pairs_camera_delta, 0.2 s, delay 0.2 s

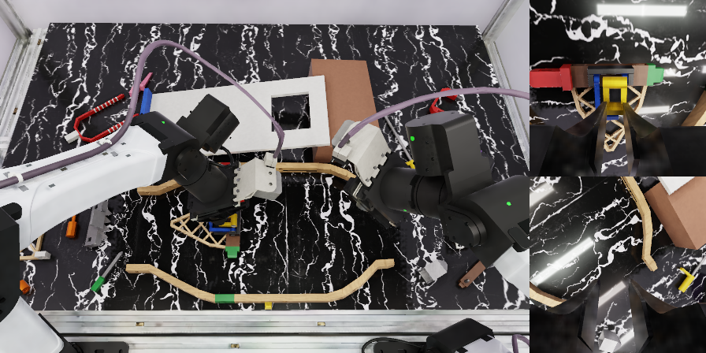R 163 31 620, -44 -9 89, 55 -81 19, 29. L -78 70 709, 43 50 75, 1 83 -55, 15. Camera 724, 1 -45 -89

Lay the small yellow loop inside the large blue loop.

R: position x=+4 y=-1 z=+0 rotation rx=+0.2 ry=+1.0 rz=+0.7 grip=+1 | L: position x=-1 y=+0 z=+1 rotation rx=+0.0 ry=-0.4 rz=+0.1 grip=-15
